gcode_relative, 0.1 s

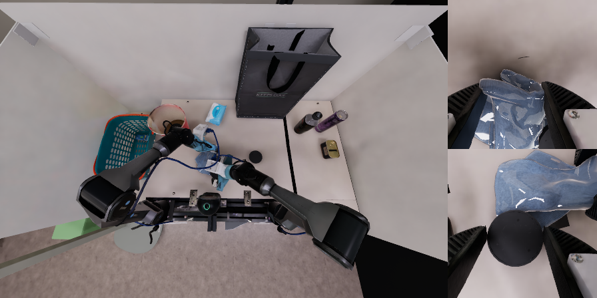R 180 11 45, 10 43 -90, 96 -28 -3, 74. L 296 55 39, 5 -34 -94, -26 -91 32, 69. Camera 110 -25 690, 28 0 -96, 1 -100 0

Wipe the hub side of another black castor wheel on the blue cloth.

T1 G91 G1 X0.5 Y0.6 Z10.8 A0.2 B-0.2 C0.0 S54.9
T2 G91 G1 X-0.7 Y-0.9 Z0.1 A0.0 B0.0 C1.0 S45.1
